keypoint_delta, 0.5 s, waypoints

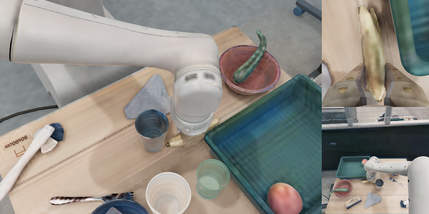R 64 684 360, 4 100 8, 34 6 -94, 34. Camera 707, 0 84 55, 100 0 0

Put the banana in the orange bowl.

R538399552517498494512497524
